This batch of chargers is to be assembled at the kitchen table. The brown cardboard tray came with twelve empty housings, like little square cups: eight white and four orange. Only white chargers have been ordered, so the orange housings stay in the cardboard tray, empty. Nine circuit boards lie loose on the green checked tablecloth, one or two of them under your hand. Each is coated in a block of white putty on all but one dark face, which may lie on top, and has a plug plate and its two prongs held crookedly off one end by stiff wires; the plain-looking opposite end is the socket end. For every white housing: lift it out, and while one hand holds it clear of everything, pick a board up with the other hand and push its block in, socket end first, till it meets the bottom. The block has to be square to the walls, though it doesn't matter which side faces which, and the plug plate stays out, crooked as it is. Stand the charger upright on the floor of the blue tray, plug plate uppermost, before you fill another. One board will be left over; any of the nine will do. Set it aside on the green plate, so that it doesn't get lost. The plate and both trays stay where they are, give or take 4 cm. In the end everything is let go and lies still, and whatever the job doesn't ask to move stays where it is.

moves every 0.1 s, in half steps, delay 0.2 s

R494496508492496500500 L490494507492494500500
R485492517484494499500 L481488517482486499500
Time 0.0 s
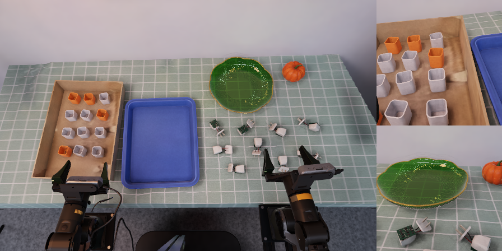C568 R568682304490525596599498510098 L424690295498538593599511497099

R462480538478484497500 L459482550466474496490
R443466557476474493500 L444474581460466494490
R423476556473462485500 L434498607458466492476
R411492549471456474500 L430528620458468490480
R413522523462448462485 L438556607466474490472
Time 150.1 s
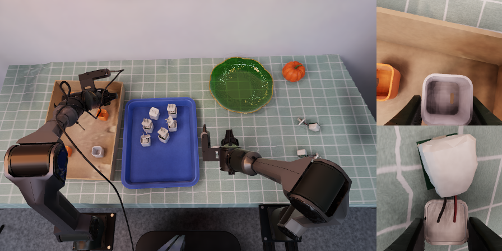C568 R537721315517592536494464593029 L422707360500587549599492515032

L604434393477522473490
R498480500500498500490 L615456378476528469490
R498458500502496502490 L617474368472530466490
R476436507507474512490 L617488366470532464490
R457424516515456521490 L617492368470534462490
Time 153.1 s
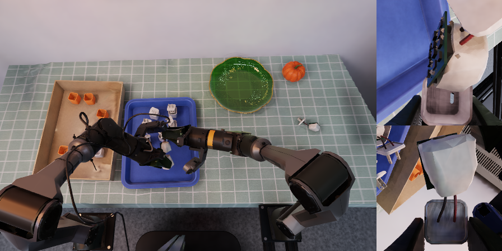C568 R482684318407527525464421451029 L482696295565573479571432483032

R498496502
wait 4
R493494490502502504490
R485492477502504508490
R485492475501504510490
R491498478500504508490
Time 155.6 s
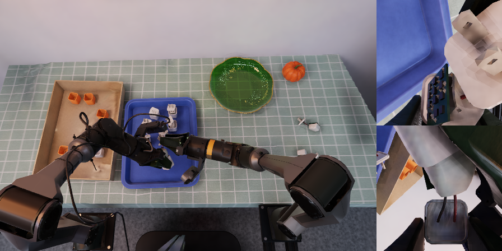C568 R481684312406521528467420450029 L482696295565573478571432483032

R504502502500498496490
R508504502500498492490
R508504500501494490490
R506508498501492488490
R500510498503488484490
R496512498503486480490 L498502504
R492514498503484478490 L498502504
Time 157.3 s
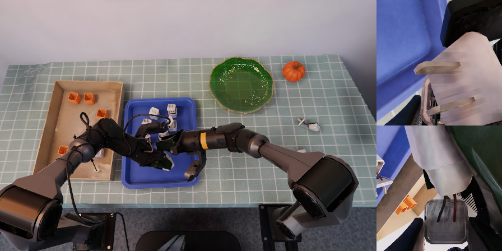C568 R478685309409542505464430439029 L483696294565573478571432482031

R498510502
R498510502
R498504504
R498500504 L502498496
R498498504 L502498496
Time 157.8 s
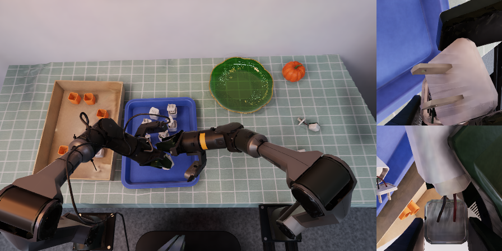C568 R478687309410544504463430439029 L482696295565573479571432483031

hold
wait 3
R502508492502498498490
R505516482502494494490
R509520478500494496490
R511522477
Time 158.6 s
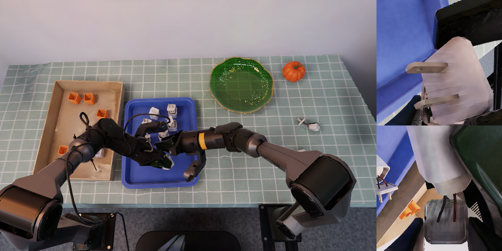C568 R478687308411545504462431438029 L482696295565573479571432483031

R511518481
R507510486
R504504492
R502502492
R502502492
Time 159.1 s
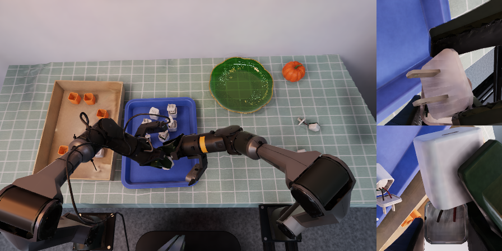C568 R479690307412546503462432437029 L482696295565573479571432483031

R502502492
R502502492500500500514
R502502494500500500513
R502502496500500500510
R498496494 L500500506
R498496496 L500500506
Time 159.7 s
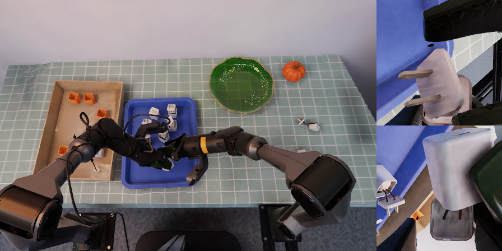C568 R479691306412547504461432438040 L482696294565573477571432483031

R498496496 L500502504
R498496496 L500502504
R498496496 L500500504
R498496496 L500500504
R498496496 L500500504
R498496496 L500500504
R496496498
R496498498
R496498498
R498498498
R498498498
R498498498
R498498498
R498498498
R514490497
R532480496
R558476495 L503504510512494499490
R578480496496504500500 L507508518524488495490
R604494509492524498500 L512518539552480499490
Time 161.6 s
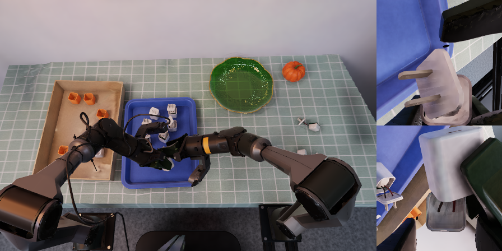C568 R484686305411545503463432437040 L483696295565573481571432482031

R623506524486542495500 L517526549574478504490
R636520551482564495500 L521536555585486520490
R639526561482574495500 L521544563586490537490
R639530567482582497500 L517554565573494554490
R640532571480588497500 L511566559561494567490
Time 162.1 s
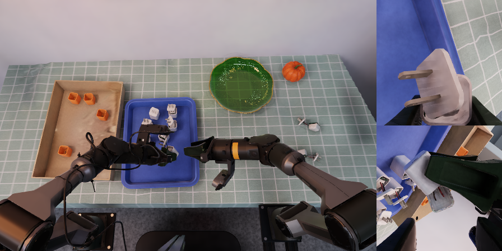C568 R507685307413544524450426455040 L488702308557577529581456461031

R643534570480590499500 L504580540533496560490
R647536564480590499500 L503582526514500547490
R649538556478590501500 L501564510499502528490
R652540548478590503500 L504546500497504514490
R654542538478590505500 L504532496498506508490
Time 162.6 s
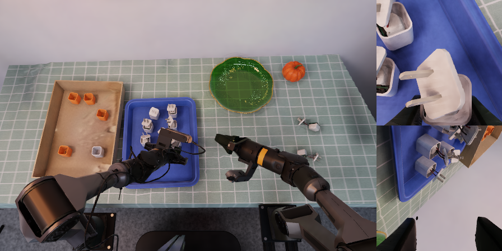C568 R529688316432546558439422490040 L488716315528584546591492459031

R657544530478590507500 L506528494496504504490
R657546518476588509500 L506520494498506504490
R658546508475588511500 L506512494498506502490
R656548496473588511500 L506506494500508502490
R655548488473588513500 L506504494500508502490
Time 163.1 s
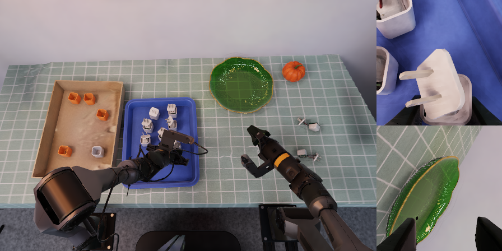C568 R558693322472550582453418534040 L488721315525586544592493461031

R654550474471588515500 L506504494500508502490
R650552464471588517500 L506504494500508502490
R645552451473588519500 L506504494500506502490
R639554439473588521500 L506502494
R632552427477586523500 L504500496
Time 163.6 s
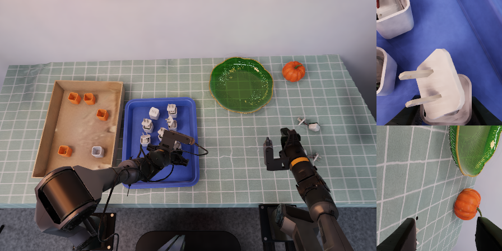C568 R584699319511559580490421560040 L488721315526586544591494459031

R625552416481586523500
R607550411479574517500
R591546409475564513500
R566540417474546505500
R548534426474532501500
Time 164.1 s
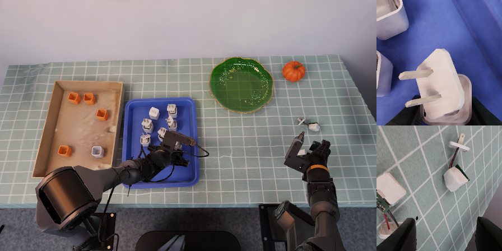C568 R606704307539567564527426561040 L488721315526586544590495457031

R529526447480520501500 L500500500500500500522
R518522461486514503500 L500500500500500500522
R512520471488512505500 L500500500500500500517
R509520472490510505500
R507518472490510503500
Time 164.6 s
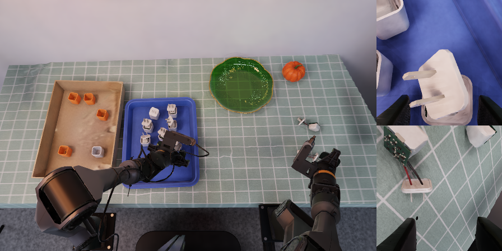C568 R609706303544569557531429563040 L488721315526586544590495458051

R507518474490510503500
R505516478490508503500
R503512486494504502500
R502508492
R500504496
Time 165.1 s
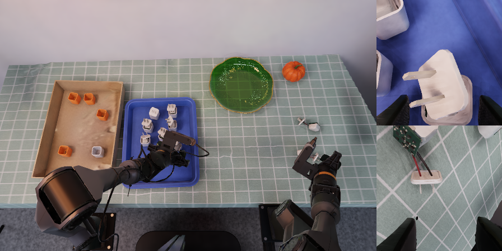C568 R610707300545572553533431564040 L488721315526586544590495458051

hold
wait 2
L494486492502500498500
L491470485
L485456473506500494500
L482452463508502494500
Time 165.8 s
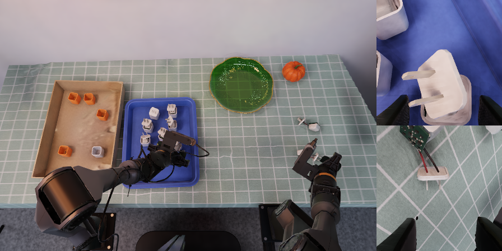C568 R610708299545572552535432564040 L489720314527586544590494457051

L457448472516498495500
L437446487524494495500
L403440515536488494500
L382436536544484494500
L365436547547480490500
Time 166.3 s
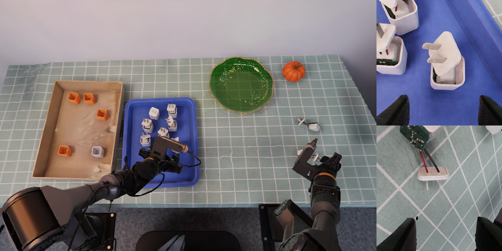C568 R610708299545572552535432565040 L478708310530577556591495458051

L357438551547478488500
L360446541541476488500
L368452529535478488500
L377464512525478489496
L384476500516478491500
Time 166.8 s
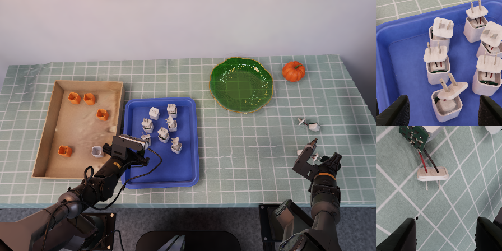C568 R610708299545572552534432564040 L452698318524559578596499472051

L393494484504478494500
L399508475496476494500
L410528461482478495500
L416540452472478497500
L439550443466482496500
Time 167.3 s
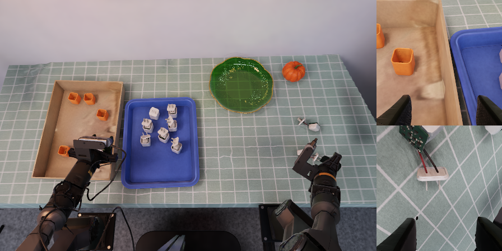C568 R610708299545572552534432564040 L425699315507559581600496494048

L457552440462486498500
L485542451470492496500
L504534460478496499500
L503518476490498499500
L501510486
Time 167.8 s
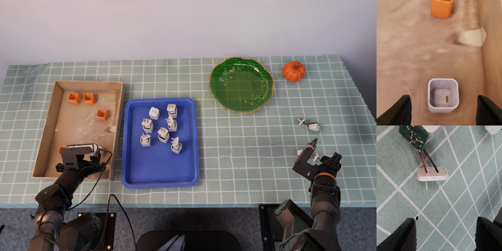C568 R610708299545572552534432564040 L420707306504574567600494500048

L501508490
L500506492
L498506492
L498506492
L500504494
L500502496
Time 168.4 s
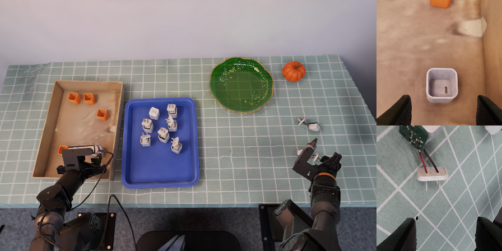C568 R610708299545572552534432564040 L420708305504575566600494501048

hold
hold
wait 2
L500500500502498506500
L500500500505496510500
L498500500503494516500
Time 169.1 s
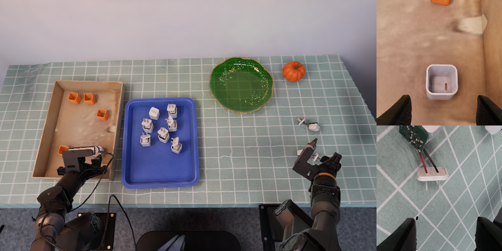C568 R610708299545572552534432564040 L420708304503575567600495502048

L496500500501492520500
L494500500491488516500
L494502498482486509500
L494500500480484503500
L498496504480486497500
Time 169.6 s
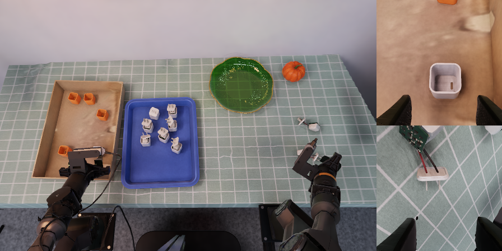C568 R610708299545572552534432564040 L419708304490576564599507508048

L504498502484492495500
L508500504492498496500
L506498506
L506498508
L504498508
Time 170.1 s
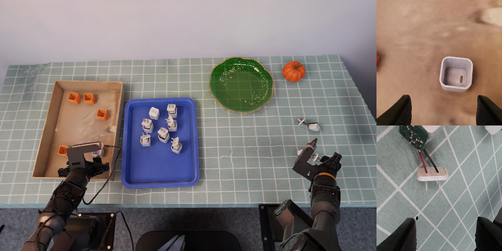C568 R610708299545572552534432564040 L419708303487581558599506514048

L504498508
L504496508
L504496506
L502498502
hold
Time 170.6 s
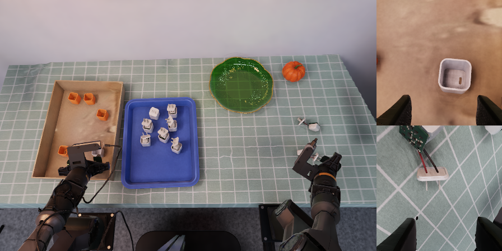C568 R610708299545572552534432564040 L419708304487581558599506513048

hold
hold
R502512504500496504494 L500502502504504502494
R502522508500492506494 L502504504508508502494
R505540520501488512491 L504510506510512499500
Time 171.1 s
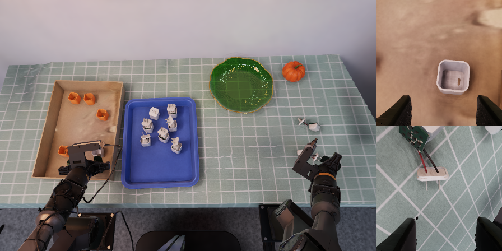C568 R611708299545572552535432564038 L419708304488581558599506513045

R508554530503486518494 L506518504510514495500
R512546533503490512500 L510528507503512490500
R515522525506494504500 L508518504497512488500
R521512523 L506516504495508486500
R517506515 L506514498491506484500
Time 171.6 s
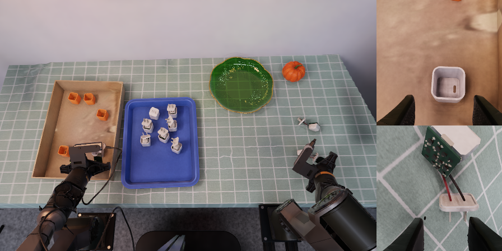C568 R611718303533577555537436567030 L420710306494578562600503506043

R517510517 L510522501485506485500
R515518517 L510526509483506485500
R511516513 L505528512488502491500
R509506511 L501528512492500496500
R508500508 L499526510
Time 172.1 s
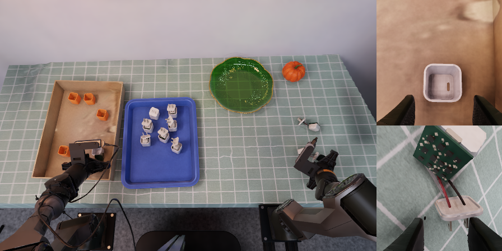C568 R613721305533576556538435566030 L421716307503584554600495502043

R506498506 L501520512498500498500
R506498506 L503518512
R506498506 L503516514500502496500
R506498504 L503508512
R504498504 L504502508
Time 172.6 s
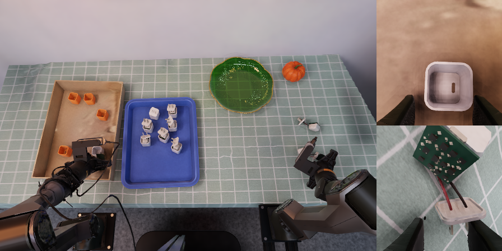C568 R613721306533576556537435567030 L420721308503586550600494504043

L504498506
L504498504
L502498504
L502498504
L502498502
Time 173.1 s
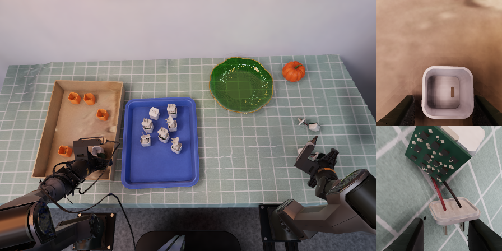C568 R614721307533576556537435566030 L420722309504586551600494503043

hold
L500498500500500500460
L500500500500500500460
L500500500500500500470
L500500500500502502470
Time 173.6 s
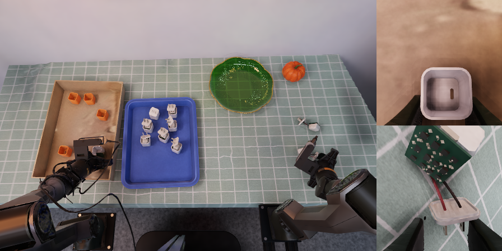C568 R614721307533576556537435566030 L421722309505586551600493503031

L500500500500500500470
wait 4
R502498500
R504496502
R502496502498500500470
R500498500498500502470
